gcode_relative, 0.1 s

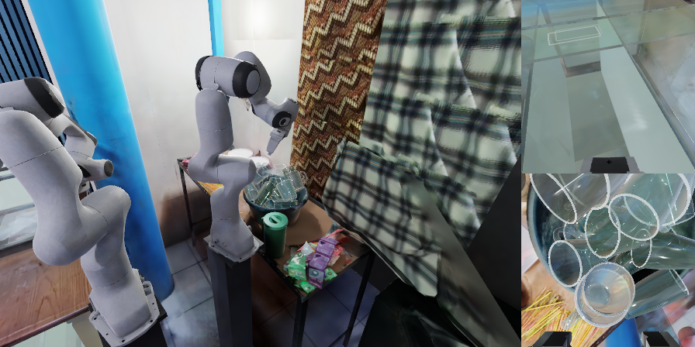R 134 -624 84, 31 16 -94, -49 87 -1, 41. L 618 255 73, 73 66 -17, -26 4 -96, 0. Camera -681 242 590, 63 -61 -47, -69 -72 0

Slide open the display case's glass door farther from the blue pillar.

T1 G91 G1 X-1.3 Y-4.4 Z-4.3 A0.9 B-0.7 C-2.6 S41.4
T2 G91 G1 X14.6 Y-2.3 Z-0.6
